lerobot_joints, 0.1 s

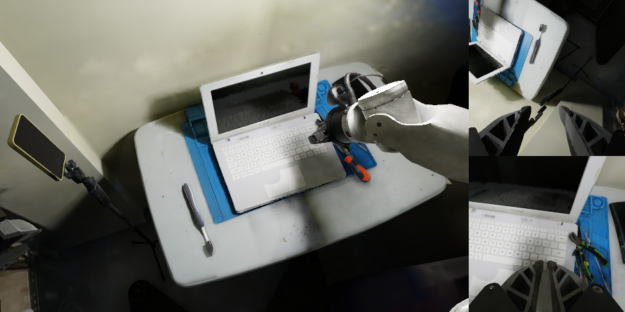R joints -21 -12 1 -110 104 39 -29, 433 -301 148, 45 9 -89, 19 -98 -1, 8. L joints -36 16 14 -133 -11 -28 -83, 300 268 352, 32 -33 -89, -46 77 -45, 34. Camera 116 6 860, 40 -12 -91, -28 -96 0
{"right_j1.pos": -21.1, "right_j2.pos": -12.1, "right_j3.pos": 0.7, "right_j4.pos": -110.5, "right_j5.pos": 104.3, "right_j6.pos": 39.2, "right_j7.pos": -29.2, "right_grip.pos": 10, "left_j1.pos": -36.0, "left_j2.pos": 16.3, "left_j3.pos": 13.7, "left_j4.pos": -133.0, "left_j5.pos": -11.0, "left_j6.pos": -27.7, "left_j7.pos": -83.4, "left_grip.pos": 41}

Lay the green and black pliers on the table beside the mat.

{"right_j1.pos": -22.1, "right_j2.pos": -11.0, "right_j3.pos": -0.1, "right_j4.pos": -107.7, "right_j5.pos": 99.4, "right_j6.pos": 38.1, "right_j7.pos": -22.2, "right_grip.pos": 32, "left_j1.pos": -36.0, "left_j2.pos": 16.3, "left_j3.pos": 13.7, "left_j4.pos": -133.0, "left_j5.pos": -11.0, "left_j6.pos": -27.7, "left_j7.pos": -83.4, "left_grip.pos": 42}
